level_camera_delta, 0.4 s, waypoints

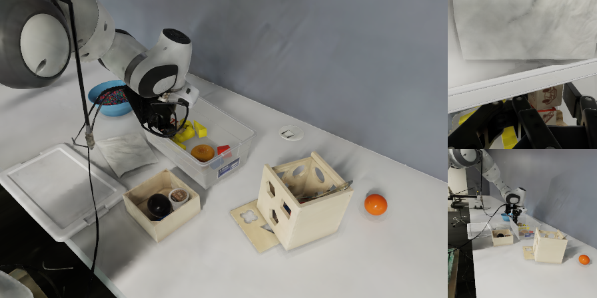R -207 624 813, -28 95 16, -51 -28 81, 43. Camera 661, 0 64 76, 100 1 0

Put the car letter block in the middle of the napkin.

R501498501500500500457
